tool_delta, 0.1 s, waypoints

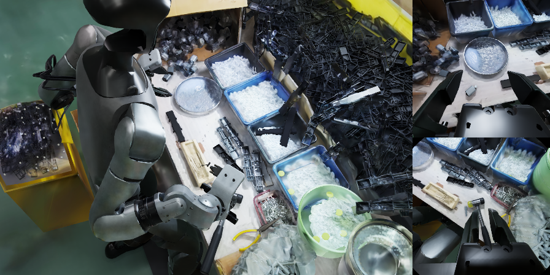R 56 871 410, 38 74 55, 80 3 -59, 16. L -117 916 802, 79 59 14, 18 -1 -98, 82. Camera 995, 0 83 55, 100 0 0

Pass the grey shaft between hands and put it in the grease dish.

R484464528502492496499
